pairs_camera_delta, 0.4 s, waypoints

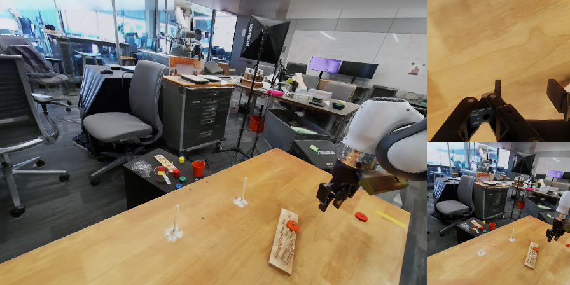R 368 203 583, -11 89 44, -95 5 -32, 58. Camera 466, 12 -89 -44

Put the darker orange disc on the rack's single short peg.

position x=+159 y=+18 z=+47 rotation rx=-0.3 ry=-1.7 rz=-0.3 grip=-1
